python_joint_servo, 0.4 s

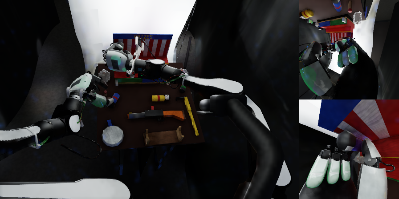R joints -15 -107 107 -73 20 -78, 640 106 145, 58 -2 -81, -6 -100 -1, 29, tips 46 98 68, 47 45 73, 21 76 6, 35 73 -11, 48 72 -25. L joints 48 -31 37 135 43 -137, 407 167 159, 22 -93 -28, 97 24 -2, 51, tips 30 -108 74, 31 -31 78, 20 -73 13, 36 -71 1, 49 -73 -16. Camera -34 159 800, 52 -20 -83, -16 -98 13
right.servo_j([-0.269, -1.864, 1.868, -1.272, 0.346, -1.361])
right.gripper.move(0.029)
right.move_thumb(0.046, 0.098, 0.068)
right.move_index(0.047, 0.045, 0.073)
right.move_middle(0.021, 0.076, 0.006)
right.move_ring(0.035, 0.073, -0.011)
right.move_little(0.048, 0.072, -0.025)
left.servo_j([0.838, -0.549, 0.646, 2.363, 0.751, -2.392])
left.gripper.move(0.051)
left.move_thumb(0.030, -0.108, 0.074)
left.move_index(0.031, -0.031, 0.078)
left.move_middle(0.020, -0.073, 0.013)
left.move_ring(0.036, -0.071, 0.001)
left.move_little(0.049, -0.073, -0.016)

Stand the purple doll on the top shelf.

right.servo_j([-0.269, -1.865, 1.868, -1.270, 0.344, -1.363])
right.gripper.move(0.054)
right.move_thumb(0.045, 0.106, 0.070)
right.move_index(0.047, 0.038, 0.075)
left.gripper.move(0.057)
left.move_thumb(0.031, -0.108, 0.074)
left.move_index(0.031, -0.032, 0.078)
